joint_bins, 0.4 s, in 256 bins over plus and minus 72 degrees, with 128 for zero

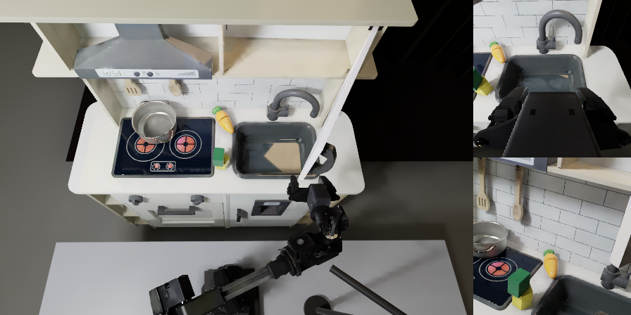R joints -69 -27 27 55 71 -76, 196 -172 481, 84 -2 -54, -4 -100 -3, 51. Camera 1 0 1051, 41 -4 -91, -5 -100 2

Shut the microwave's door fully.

125 142 119 150 126 116 255
